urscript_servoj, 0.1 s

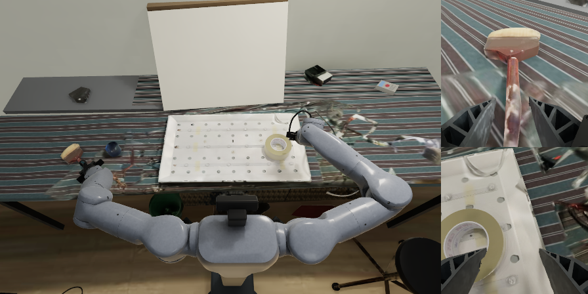R joints 19 -22 -22 -105 148 31 -63, 492 -315 151, 45 -12 -88, -26 -97 0, 53. L joints 1 -20 53 -57 -141 -11 17, 433 745 6, 51 66 -56, 79 -61 0, 34. Camera -164 27 1131, 54 2 -84, 0 -100 -3
servoj([0.3292, -0.3797, -0.3853, -1.8383, 2.5844, 0.5350, -1.0962]) # right
rq_move(83) # right
servoj([0.0218, -0.3466, 0.9291, -0.9913, -2.4536, -0.1919, 0.3008]) # left
rq_move(144) # left

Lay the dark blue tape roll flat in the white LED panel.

servoj([-0.0203, -0.3223, 0.9296, -1.0219, -2.4161, -0.1752, 0.3266]) # left
rq_move(140) # left
